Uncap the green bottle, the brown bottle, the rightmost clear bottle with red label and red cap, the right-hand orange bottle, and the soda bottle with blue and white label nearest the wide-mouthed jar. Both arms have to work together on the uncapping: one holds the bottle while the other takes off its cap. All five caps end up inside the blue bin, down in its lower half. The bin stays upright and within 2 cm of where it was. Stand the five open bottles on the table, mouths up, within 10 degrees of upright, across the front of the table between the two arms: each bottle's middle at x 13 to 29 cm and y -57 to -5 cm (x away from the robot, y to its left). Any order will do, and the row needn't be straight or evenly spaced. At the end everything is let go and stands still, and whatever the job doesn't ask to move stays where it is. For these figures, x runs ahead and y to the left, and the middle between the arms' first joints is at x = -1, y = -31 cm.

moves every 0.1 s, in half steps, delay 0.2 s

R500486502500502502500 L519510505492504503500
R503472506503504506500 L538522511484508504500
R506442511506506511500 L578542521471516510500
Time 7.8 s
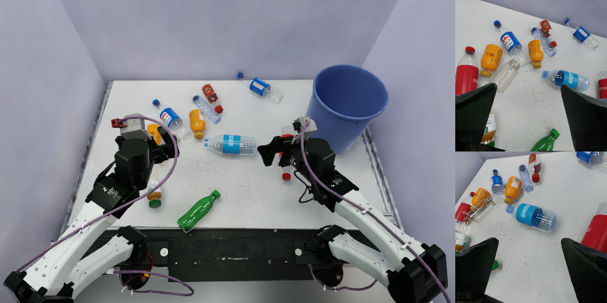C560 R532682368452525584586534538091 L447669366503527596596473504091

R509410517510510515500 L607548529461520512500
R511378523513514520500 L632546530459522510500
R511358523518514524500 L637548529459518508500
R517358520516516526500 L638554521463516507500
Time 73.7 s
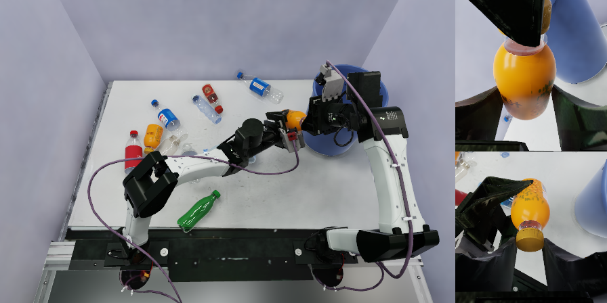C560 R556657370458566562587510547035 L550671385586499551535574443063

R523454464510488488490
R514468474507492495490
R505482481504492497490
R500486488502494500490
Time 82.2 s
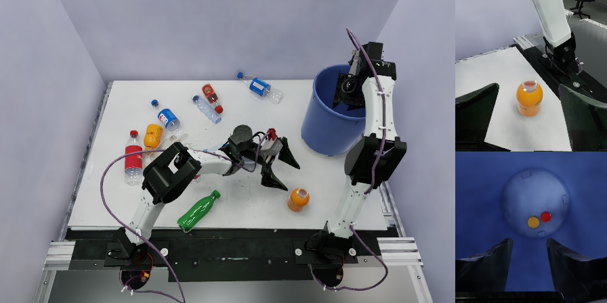C560 R597680412506586551598505480049 L550688344587495450450495413085

R379340471546438481500 L471542498449430568500
R363360463543426478500 L464554491454426573500
R350410457535414475500 L444562488462424576500
R343458460525406474500 L424564489471426577500
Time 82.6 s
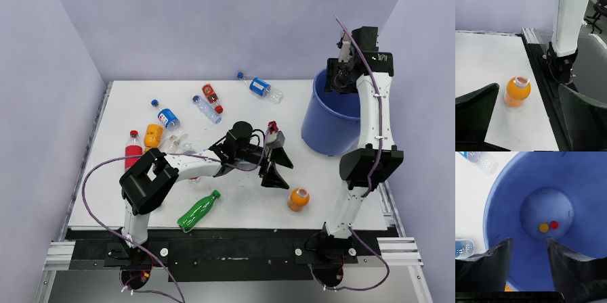C560 R579662410498576564600499505049 L547690343596513475481465408085

R346512468516404473500 L401568486477428576500
R351538477513406478500 L386572482483432575500
R361558477516410482500 L369572476488440574500
R367556477520414487500 L358570470492446572500
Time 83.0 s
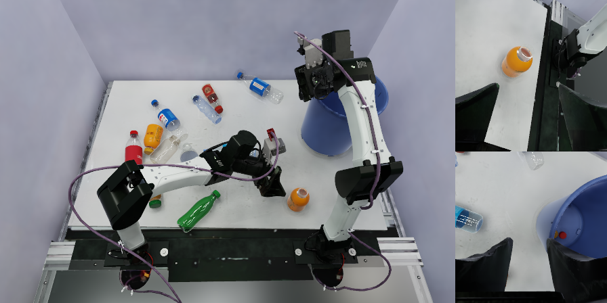C560 R555665402479578559587487548049 L537696339589545501523457413085

R373554472527416494500 L346562470496452569500
R373548472534418499500 L337558465498456569500
R376550469537420505500 L327548464502462568500
R376554467537422507500 L321542461506466570500
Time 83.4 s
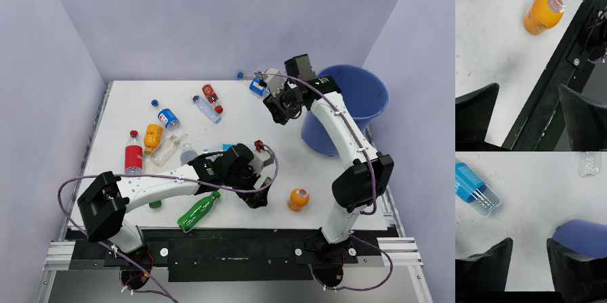C560 R537683394465583544560484579049 L518704334567572516553468421085

R378558467538424511500 L312538460509472574500
R378560465538426515500 L308536459511474575500
R387546470537434517500 L325534467508480572500
R395530475533442519500 L340534472508482568500
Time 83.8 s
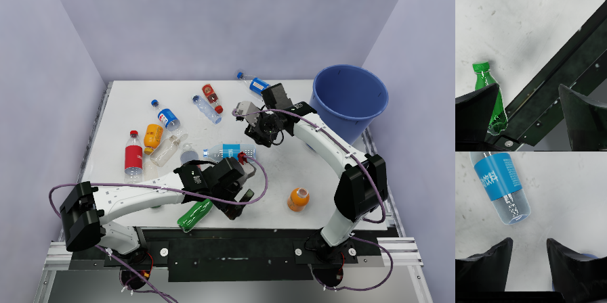C560 R522702384454582533528478594049 L495707327539589524567490426085

R412502490531454522500 L374526484506484554500
R427492498525464521500 L402522490504486544500
R450482505519476518500 L433514496504488528500
R465480509514484516500 L457510498505490518500
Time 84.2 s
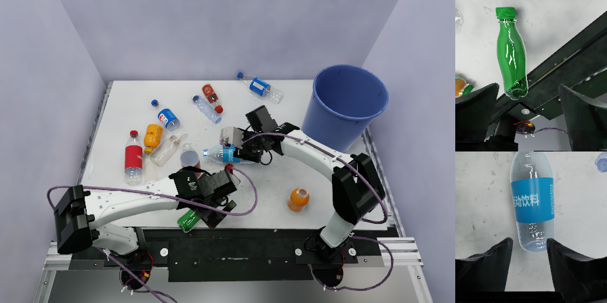C560 R511710378445579528507471596049 L478711323513596527570510429085

R475482508510488513500 L472508500505492509500
R480484505508490511500 L478508501505492507500
R482486503506490511500 L482508501505494505500
R482486503506490511500 L484508500503494504500
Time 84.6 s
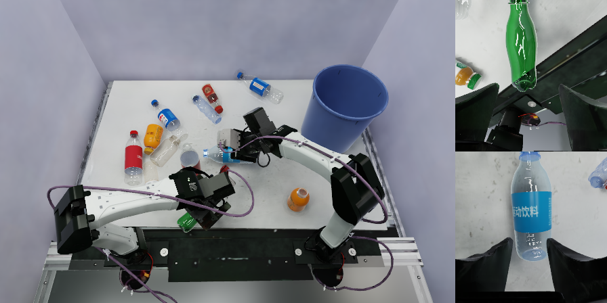C560 R509710379443577529504468595049 L474711323507596527570515430085

R482486503506492511500 L484508500503494504500
R484488502506492511500 L484508500503494504500
R484488502505492509500 L484508500503494504500
R484488502505492509500 L484508500503494504500
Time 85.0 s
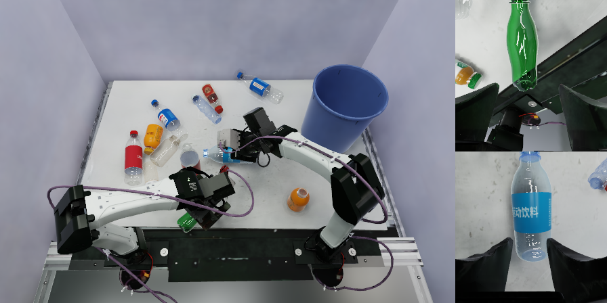C560 R509709379442576529504468595049 L474711323507596527570515430085

R484486502505492509500 L484508500503494504500
R484486502505492509500 L486506500503494504500
R484486502505492509500 L492502501504494501500
R484486502505492509500 L496500503
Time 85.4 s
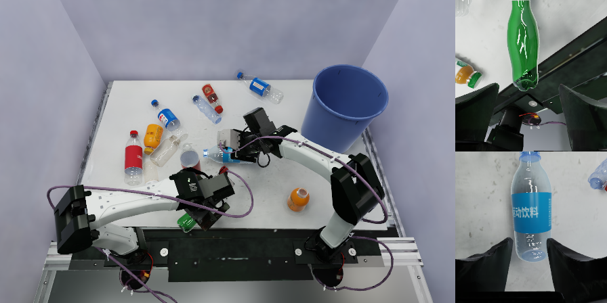C560 R509710379442576528504468595049 L473712323505596527570516431085

R484486502505492509500
R486488502505494509500
R488490502503494508500
R494492501503496506500
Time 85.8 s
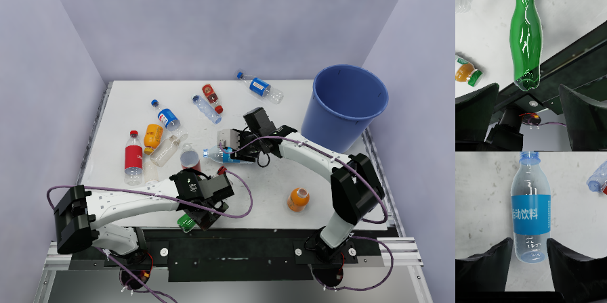C560 R507709379440575528503467594049 L472712323504596528571517432085

R496490501
R498492500
R500494500
R500494500
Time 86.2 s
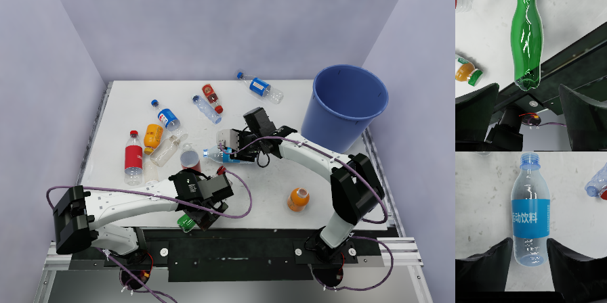C560 R507709379439574528501466594049 L472712323504596529572517433085

R500492500
R500492502
R500492500
R495502505500498502540
R489510508500498502540
R482532515500498502531
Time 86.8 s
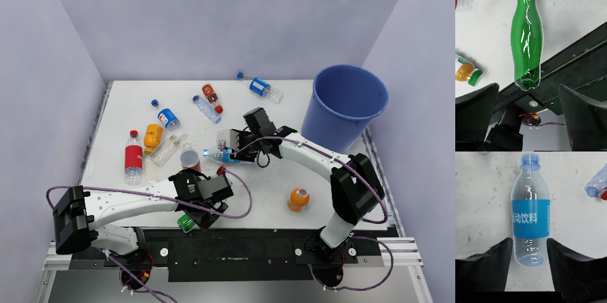C560 R507709379438574528501466594060 L472712323504596529572518433085

R477552522
R473564524
R475564522
R477552520
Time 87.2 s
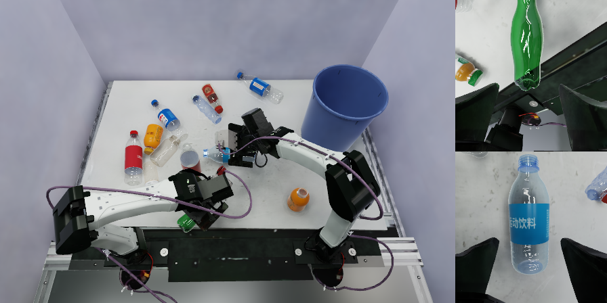C560 R504715382438574527501466594090 L472712323504596529572518433085

R480534517
R484526516
R486522514
R488524512
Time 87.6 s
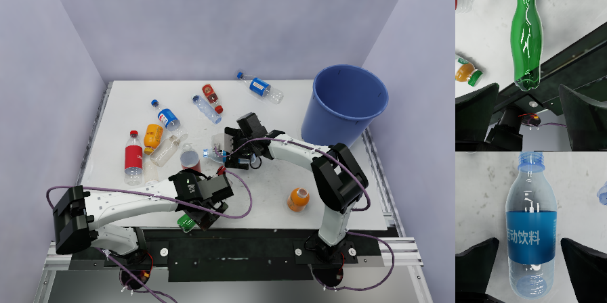C560 R502721384438574527500466594090 L472712323504596529572517433085

R489524510
R489522508
R489520508
R489520510
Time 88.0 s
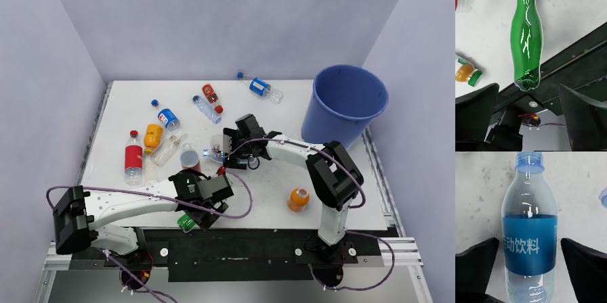C560 R501724385438573527500466594090 L472712323504596529572517433085

R491516507
R495510505
R495504505
R497500505
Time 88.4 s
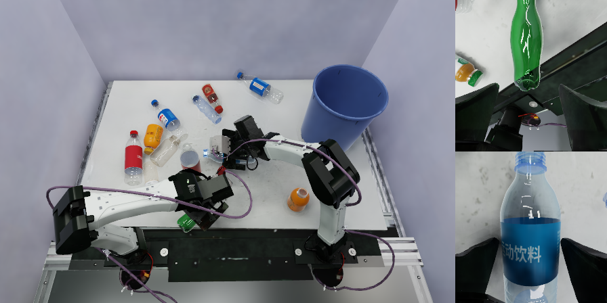C560 R500727386438574527500466594090 L472712323504596529572517433085

R496502503
R496502503
R496502503
R496502503
R496502503
R496502503
R496502503
R496502503
R496502503
R498502502
hold
R499498504
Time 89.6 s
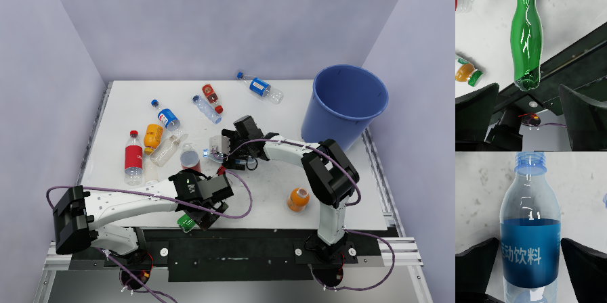C560 R499727386437573527500466594090 L472712323504596529572517433085

R499498504
R499498504
R499498504
R499498504
R499498504
R499496504
R499496504
R498496502
R499496504
R499496504
R499496504502500500460
R499496504502500500460
R499496504502500500460
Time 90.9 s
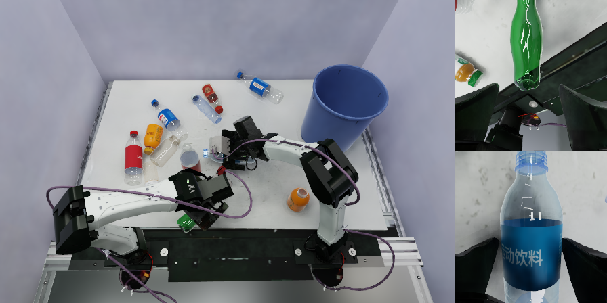C560 R499728386438573527500466594081 L472712323504596529572517433085

R498496502502500500460
R499494504502500500460
R498496502502500500460
R499494504
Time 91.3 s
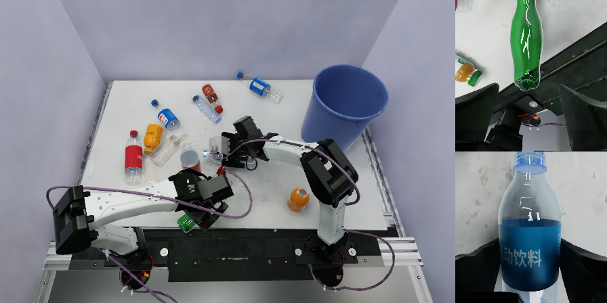C560 R499728386438573527500466594073 L472712323504596529572517433085

R501494504
R501494504
R501496504
R499484506498500500490
R499472508494502501490
R500464514480504501490
R501458522468506503490
R503468522456506502490
R516486516445508500490
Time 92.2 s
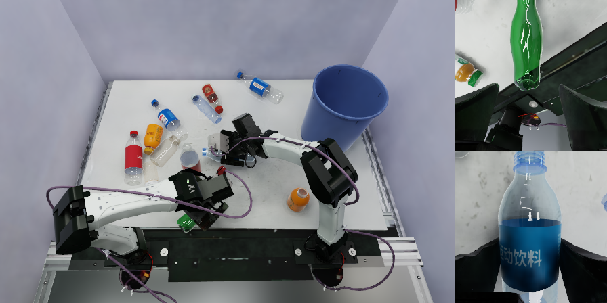C560 R497723388437574524500469595073 L472712323504596529572517433085

R523506505439508499490
R521516495435506497490
R518520487439504499490
R516518482447502499490
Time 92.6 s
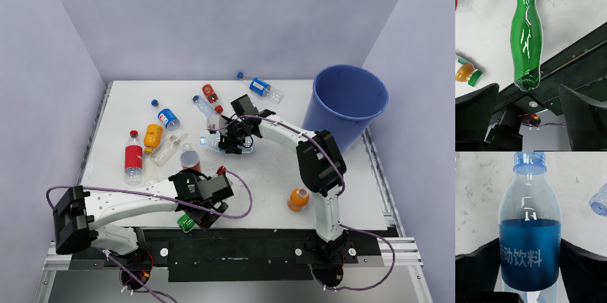C560 R497722396437577512505489599073 L472712323504596529572517433085

R517512477456502500490
R515504478464502501490
R510500482470502502490
R510500486476502503490
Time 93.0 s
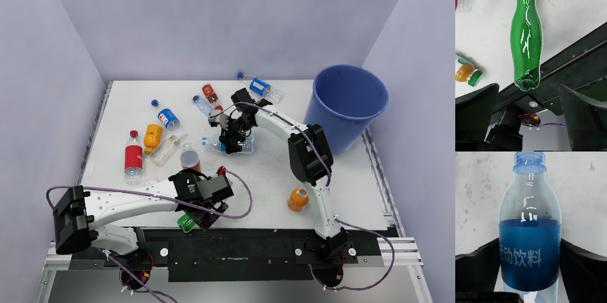C560 R498727396438578498507508599073 L472712323504596529572517433085

R508502489478502503490
R510498488482502503490
R511496490484502502490
R510496488488502502490
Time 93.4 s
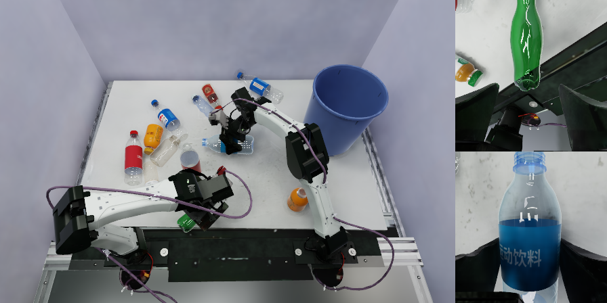C560 R498728396437578493507515599073 L472712323504596529572517433085

R510496488488502502490
R510496488488502502490
R510496488490500501490
R510496488490500501490
R510496488490500501490
R510496488490502501490
R510496488490502501490
R509496491490500501490
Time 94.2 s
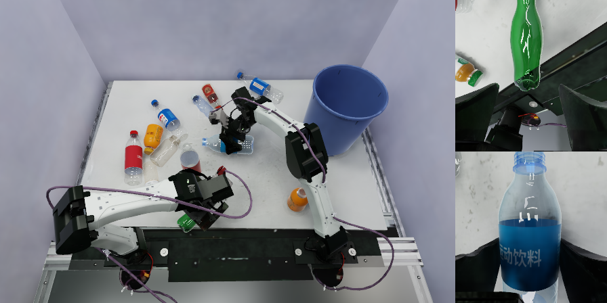C560 R498728396437577492507516598073 L472712323504596529572517433085

R509496491492500501490
R507496491492500501490
R507496493494500501490
R507496493494500501490
